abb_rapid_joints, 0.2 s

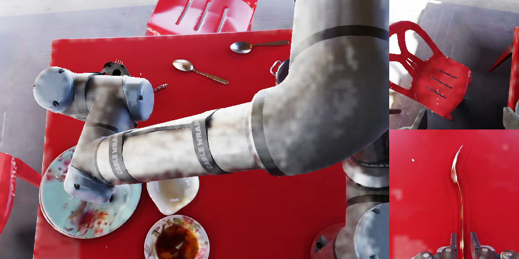R joints -32 -119 -102 -61 68 121, 484 -44 32, 21 -36 -91, -87 -50 0, 20. L joints -45 -53 -111 -86 70 41, 373 439 430, 47 -1 -88, 0 -100 1, 88. Camera 1 -5 875, 42 -19 -89, -35 -93 4
T_ROB_R: MoveAbsJ [-31.9,-118.8,-102.2,-61.4,68.3,120.6], vmax, fine, tool0;
T_ROB_R: g_MoveTo 19.6;
T_ROB_L: MoveAbsJ [-45.0,-52.9,-110.6,-86.2,70.3,41.0], vmax, fine, tool0;
T_ROB_L: g_MoveTo 87.5;

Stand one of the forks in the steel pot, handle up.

T_ROB_R: MoveAbsJ [-32.0,-120.0,-102.8,-59.5,68.3,120.7], vmax, fine, tool0;
T_ROB_L: g_MoveTo 87.6;
